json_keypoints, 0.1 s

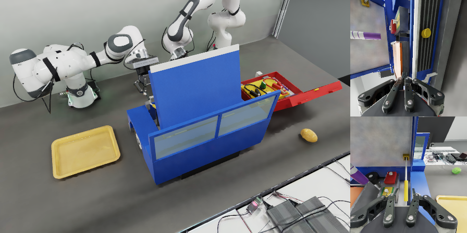R 475 -193 306, 75 1 -66, 1 -100 0, 42. L 360 118 214, 91 12 -41, -40 -4 -91, 0. Camera 1335 -459 1077, -64 29 -71, 41 91 0
{"right": {"points": [384.7, -193.1, 385.3, 474.8, -161.6, 306.3, 475.3, -223.4, 306.5]}, "left": {"points": [251.2, 103.4, 262.8, 355.8, 117.4, 204.9, 364.0, 118.3, 223.4]}}

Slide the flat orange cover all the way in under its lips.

{"right": {"points": [384.7, -193.1, 385.2, 474.8, -161.4, 306.2, 475.3, -223.6, 306.4]}, "left": {"points": [270.1, 88.0, 272.3, 376.2, 97.3, 215.9, 384.0, 98.0, 234.3]}}
